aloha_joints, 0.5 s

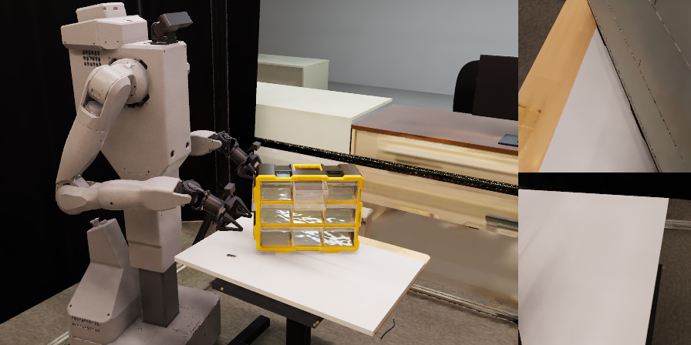R joints 27 -8 6 124 -15 -28 -10, 462 -190 234, 92 5 -39, 1 -99 -12, 89. L joints -38 4 3 -137 6 46 -2, 368 242 239, 80 1 -60, 1 -100 0, 89. Camera 1031 -1669 988, -31 89 -34, 94 33 0
[-0.670, 0.062, 0.060, -2.389, 0.096, 0.799, -0.029, 0.99, 0.470, -0.137, 0.108, 2.170, -0.256, -0.497, -0.176, 0.99]

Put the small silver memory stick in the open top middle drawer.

[-0.670, 0.062, 0.060, -2.389, 0.096, 0.799, -0.029, 0.99, 0.340, -0.291, 0.480, 2.038, -0.646, -0.617, -0.636, 0.99]
